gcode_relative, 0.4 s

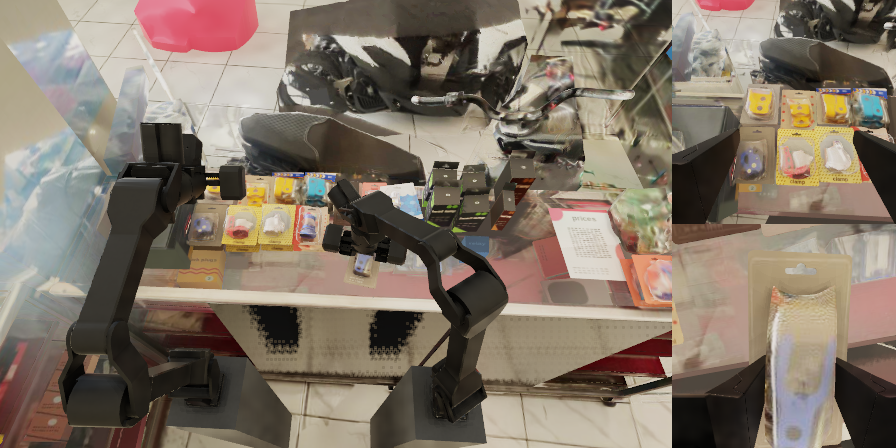R 312 -74 51, 19 -7 -98, -18 -98 3, 38. L 349 256 274, 74 1 -68, 2 -100 1, 86. Camera -124 -20 852, 54 2 -84, 5 -100 1

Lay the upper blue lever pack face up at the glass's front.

T1 G91 G1 X-5.3 Y-0.4 Z-4.4 A0.0 B0.0 C0.0 S34.8
